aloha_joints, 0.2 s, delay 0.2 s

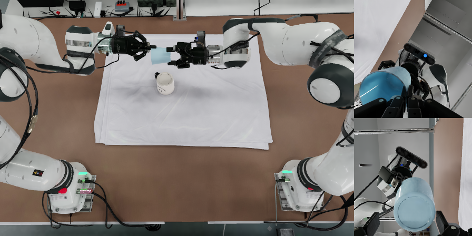R joints 28 31 9 -109 117 115 -56, 484 73 271, -1 100 0, 0 0 -100, 89. L joints -15 19 -1 -122 -95 103 18, 516 129 290, -4 -99 -10, 50 -11 86, 5. Camera -98 23 1035, 36 1 -93, -1 -100 -1
[-0.264, 0.329, -0.021, -2.122, -1.667, 1.803, 0.322, 0.06, 0.492, 0.542, 0.151, -1.897, 2.034, 2.010, -0.976, 1.00]

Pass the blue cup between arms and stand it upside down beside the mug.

[-0.264, 0.332, -0.022, -2.118, -1.667, 1.802, 0.323, 0.00, 0.501, 0.597, 0.149, -1.832, 2.039, 2.029, -0.973, 1.00]
